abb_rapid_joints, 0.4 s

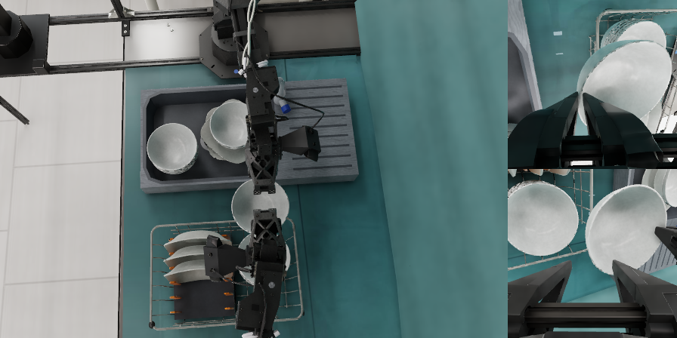R joints -10 -21 21 4 66 -101, 50 -134 260, 2 42 -91, -1 91 42, 42. L joints 7 8 -6 -2 68 -83, 49 3 225, 1 -33 -94, 0 -94 33, 2. Camera 14 -285 1275, 2 29 -96, 100 -6 0
T_ROB_R: MoveAbsJ [-9.9,-21.3,20.7,3.5,65.6,-100.9], vmax, fine, tool0;
T_ROB_R: g_MoveTo 41.9;
T_ROB_L: MoveAbsJ [6.6,7.9,-5.5,-2.1,68.4,-82.6], vmax, fine, tool0;
T_ROB_L: g_MoveTo 2.4;

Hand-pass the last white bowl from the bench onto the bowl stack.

T_ROB_R: MoveAbsJ [-6.4,-19.0,26.1,0.7,57.2,-97.8], vmax, fine, tool0;
T_ROB_R: g_MoveTo 42.7;
T_ROB_L: g_MoveTo 0.0;
